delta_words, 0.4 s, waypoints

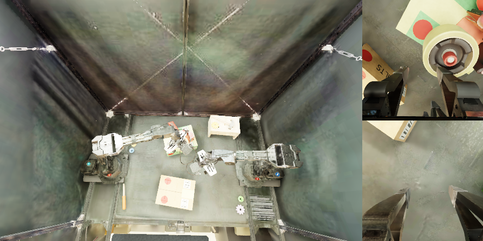R 136 1015 174, -20 97 -12, -46 1 89, 54. L -21 958 285, 12 99 -11, 66 1 76, 44. Camera 1137, 1 90 44, 100 -1 0

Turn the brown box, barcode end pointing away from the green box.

R left 14 near 28 tipaway 0 open 1 L left 21 down 11 near 58 ccw 11 tipright 1 open 1
